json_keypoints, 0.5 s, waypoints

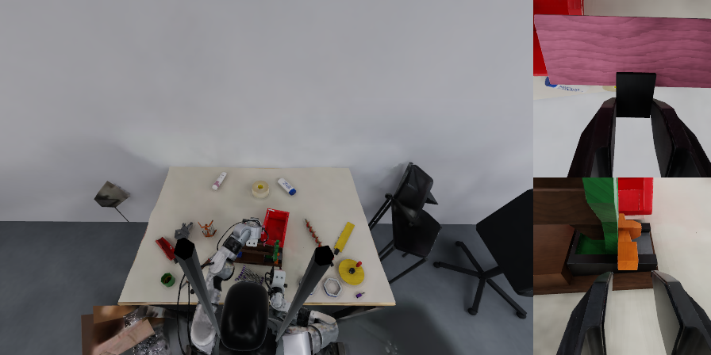R 284 -80 47, 94 0 -35, -4 -99 -11, 25. L 452 33 167, 68 7 -73, 1 99 11, 23. Camera -49 -47 1061, 65 3 -76, 6 -100 1
{"right": {"points": [171.4, -79.9, 88.9, 284.7, -57.5, 49.2, 282.9, -102.1, 44.4]}, "left": {"points": [370.1, 24.0, 254.6, 451.7, 54.3, 169.2, 451.4, 11.2, 164.6]}}

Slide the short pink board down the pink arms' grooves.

{"right": {"points": [172.4, -80.1, 90.0, 285.2, -57.4, 49.1, 283.6, -101.7, 44.3]}, "left": {"points": [355.7, 19.2, 250.9, 438.5, 36.7, 165.2, 438.1, 16.8, 163.1]}}
